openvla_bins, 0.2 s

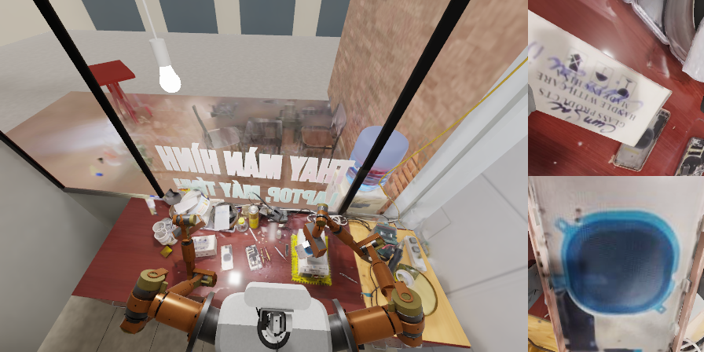R 255 396 1093, 0 68 73, -30 -70 65, 77. L -404 334 1182, 2 46 89, 80 -54 26, 84. Camera 1312, 1 -67 -74

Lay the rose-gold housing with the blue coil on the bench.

105 126 105 127 139 141 188 128 128 128 128 128 128 252
